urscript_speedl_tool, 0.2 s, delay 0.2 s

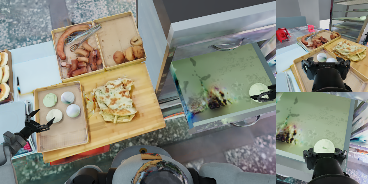R 558 858 279, -16 94 29, 87 0 48, 90. L -496 1051 223, 40 48 78, 89 0 -45, 101. Camera 1241, 0 95 31, 100 0 0

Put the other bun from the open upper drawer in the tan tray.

speedl(in_tool([0.000, 0.000, 0.000, 0.00, 0.00, 0.00]), a=5) # right
rq_move(46) # right
speedl(in_tool([0.000, 0.000, 0.000, 0.00, 0.00, 0.00]), a=5) # left
rq_move(1) # left
